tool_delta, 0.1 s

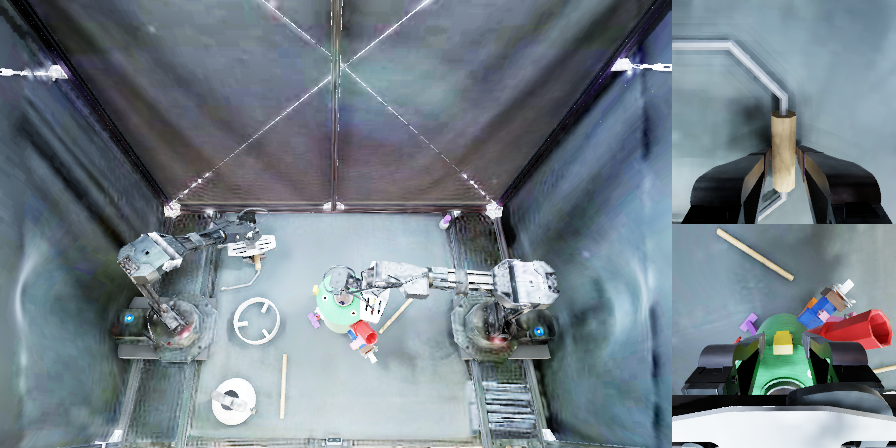R 110 990 269, 1 100 -1, -25 0 -97, 35. L -255 1212 478, -1 100 -1, 98 1 22, 17. Camera 1228, 1 89 45, 100 -1 0

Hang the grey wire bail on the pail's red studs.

R501499479500500499501 L500500500500500500483
